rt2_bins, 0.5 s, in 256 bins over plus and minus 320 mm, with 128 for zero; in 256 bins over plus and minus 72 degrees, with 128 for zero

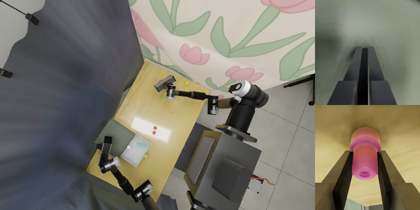R 481 -378 32, 36 -21 -91, 50 87 0, 18. L 609 194 229, 37 -21 -91, 15 -95 28, 0. Camera 353 -54 1359, 5 -11 -99, -90 -43 0

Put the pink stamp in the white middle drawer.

0 125 141 147 128 132 139 255 128 128 128 128 128 128 254
